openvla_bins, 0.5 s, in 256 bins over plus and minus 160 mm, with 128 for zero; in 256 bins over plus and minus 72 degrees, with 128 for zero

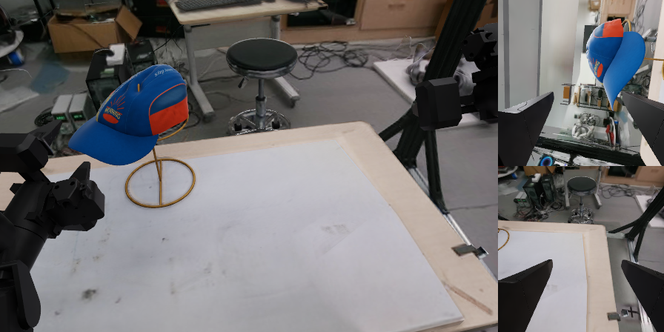R 298 -92 509, -17 -3 98, 97 -17 16, 86. L -266 -26 499, 9 -77 63, 8 64 77, 86. Camera 578, 0 -74 -67

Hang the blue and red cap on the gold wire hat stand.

128 128 128 128 128 128 255 127 126 117 128 128 128 254
